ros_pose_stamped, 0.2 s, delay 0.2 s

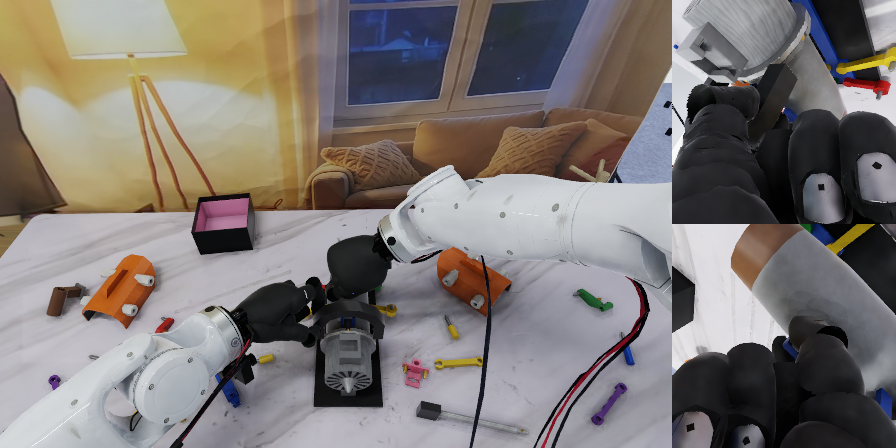R 516 -23 135, 32 2 -95, -4 -100 -4, 7, tips -48 -121 187, -38 -134 192, -50 -116 104, -25 -109 113, -14 -106 108. L 423 23 163, 1 -82 -58, 100 1 0, 17, tips -17 124 206, -6 137 203, -23 116 122, -2 109 119, 11 106 111. Camera 88 -19 703, 71 2 -70, 1 -100 -2
right_pose: {position: {x: 0.5160, y: -0.0231, z: 0.1352}, orientation: {x: -0.987, y: 0.023, z: -0.159, w: 0.015}}
right_gripper: {position: 0.0069}
right_thumb: {thumb_x: -0.0478, thumb_y: -0.1206, thumb_z: 0.1870}
right_index: {index_x: -0.0378, index_y: -0.1341, index_z: 0.1919}
right_middle: {middle_x: -0.0498, middle_y: -0.1158, middle_z: 0.1037}
right_ring: {ring_x: -0.0254, ring_y: -0.1087, ring_z: 0.1128}
right_little: {little_x: -0.0140, little_y: -0.1064, little_z: 0.1075}
left_pose: {position: {x: 0.4229, y: 0.0233, z: 0.1626}, orientation: {x: 0.624, y: 0.632, z: -0.322, w: 0.329}}
left_gripper: {position: 0.0167}
left_thumb: {thumb_x: -0.0171, thumb_y: 0.1241, thumb_z: 0.2057}
left_index: {index_x: -0.0059, index_y: 0.1367, index_z: 0.2026}
left_middle: {middle_x: -0.0233, middle_y: 0.1162, middle_z: 0.1216}
left_ring: {ring_x: -0.0024, ring_y: 0.1093, ring_z: 0.1191}
left_little: {little_x: 0.0113, little_y: 0.1059, little_z: 0.1113}

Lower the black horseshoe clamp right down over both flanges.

right_pose: {position: {x: 0.5161, y: -0.0231, z: 0.1352}, orientation: {x: -0.987, y: 0.023, z: -0.159, w: 0.015}}
right_gripper: {position: 0.0000}
right_thumb: {thumb_x: -0.0485, thumb_y: -0.1207, thumb_z: 0.1872}
right_index: {index_x: -0.0381, index_y: -0.1347, index_z: 0.1924}
left_pose: {position: {x: 0.4236, y: 0.0242, z: 0.1453}, orientation: {x: 0.621, y: 0.633, z: -0.323, w: 0.330}}
left_gripper: {position: 0.0000}
left_thumb: {thumb_x: -0.0173, thumb_y: 0.1241, thumb_z: 0.2058}
left_index: {index_x: -0.0059, index_y: 0.1368, index_z: 0.2026}
